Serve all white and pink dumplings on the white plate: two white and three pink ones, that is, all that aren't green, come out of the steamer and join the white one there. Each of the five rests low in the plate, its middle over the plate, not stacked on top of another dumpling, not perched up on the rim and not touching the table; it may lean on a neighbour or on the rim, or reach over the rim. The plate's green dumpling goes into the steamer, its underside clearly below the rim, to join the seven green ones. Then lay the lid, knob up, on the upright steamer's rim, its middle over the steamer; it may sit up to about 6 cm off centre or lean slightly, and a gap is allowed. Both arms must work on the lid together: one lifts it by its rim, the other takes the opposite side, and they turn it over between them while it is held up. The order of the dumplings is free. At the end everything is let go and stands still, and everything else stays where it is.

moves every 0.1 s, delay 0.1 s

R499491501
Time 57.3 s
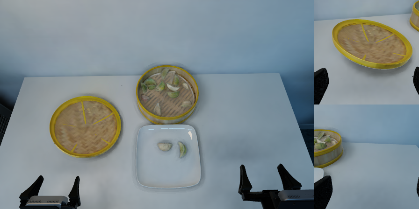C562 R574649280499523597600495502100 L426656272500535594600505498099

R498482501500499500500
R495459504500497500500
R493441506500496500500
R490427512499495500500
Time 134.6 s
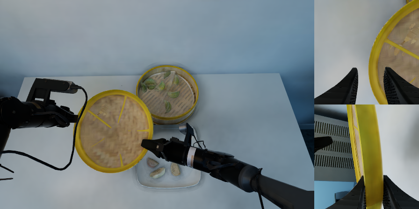C562 R491648297409527532533593516017 L433634311510589544598497483029

R524482485505485504490 L520489473506505499500
R512487490502491504490 L512490485505502499500
R504489493500495504490 L506491492504500499500
R500491496500498504490 L502491497503500500500
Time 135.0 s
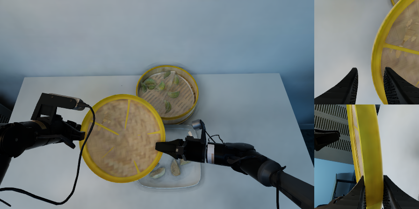C562 R499645293405524519529592527017 L440633303514587547597497478029

R498491498499499505490 L501491498
R498491498499499505490 L501491498
R498491498499499505490 L501491498
R499493499499499504490 L501492498
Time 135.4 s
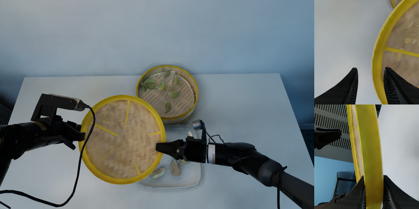C562 R499644293404523518528592527017 L440632303513587548597497478029

R499495501 L501494498
R500497502 L501496499
R500499502 L500498499
hold
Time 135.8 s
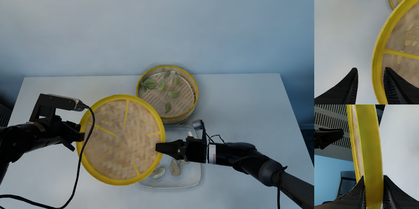C562 R499643292404521518525593527017 L440631303513586549597498477029

hold
hold
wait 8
L502503500494500501500
L503507500488500503500
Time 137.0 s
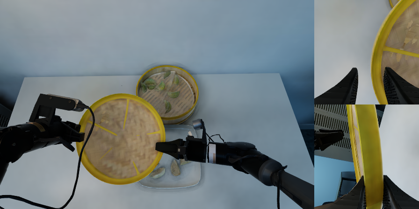C562 R499642293404520518525593526017 L440630302513586549597498477029

L504516501483500504500
L505525501480500505500
L504525502484500504500
L503523503489500503500
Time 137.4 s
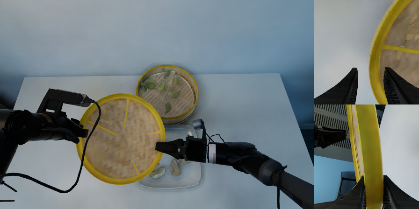C562 R499642293404520518525593526017 L441634303510593535597498477029

L502515502494499501500
L501509502497499501500
L501505501
L501505501
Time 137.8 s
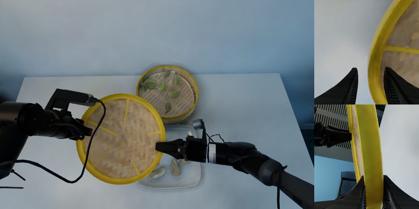C562 R499642293404520518525593526017 L441637303509595529597497477029

L501504501
L501505501
L501504500
L500502500
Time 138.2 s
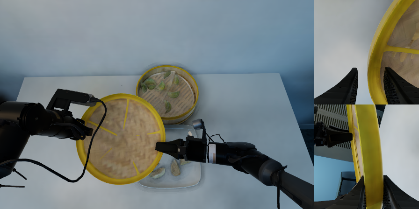C562 R499642293404520518525593526017 L442638303509596528597497478029

hold
hold
L500501500500500500471
L500500500500500500471
